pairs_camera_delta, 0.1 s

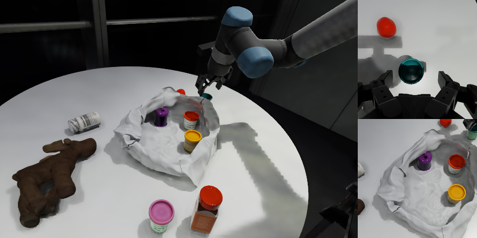R 117 -111 788, -14 56 82, 86 -34 38, 75. Camera 438, 13 -81 -58

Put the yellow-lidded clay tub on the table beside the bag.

position x=-7 y=-23 z=-65 rotation rx=-2.2 ry=-1.7 rz=-4.3 grip=+1
